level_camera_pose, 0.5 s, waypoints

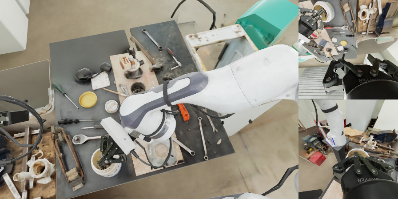R -175 706 106, -64 50 -59, -68 -1 73, 4. L -375 462 187, -5 88 47, -99 0 -12, 88. Camera 843, 0 89 46, 100 0 0
R456677276436550441432499573004 L406615297495588547401500488088

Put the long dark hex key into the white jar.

R456676277436550442432500574000
